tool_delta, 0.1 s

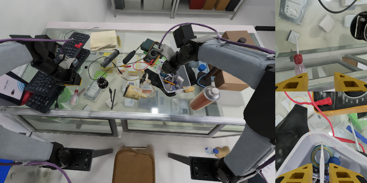R 137 505 370, -28 90 33, 65 -7 76, 16. L -308 499 276, 19 98 6, 98 -19 -8, 28. Camera 585, -2 91 42, 100 2 0

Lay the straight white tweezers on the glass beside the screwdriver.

R498502516500499500501 L500500500500500500499
